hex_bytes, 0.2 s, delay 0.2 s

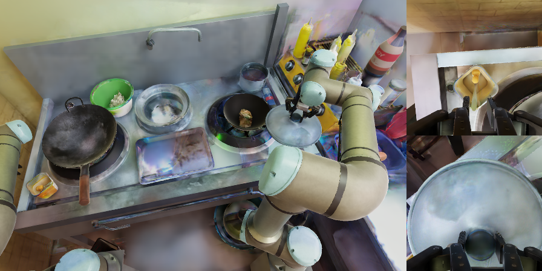R 389 833 661, 0 100 0, -89 0 45, 41. L -773 863 434, 0 100 0, -12 0 99, 26. Camera 1085, -2 83 56, 100 2 0

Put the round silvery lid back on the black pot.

715AAF80B8048067A7A6C800800800800800800B4F
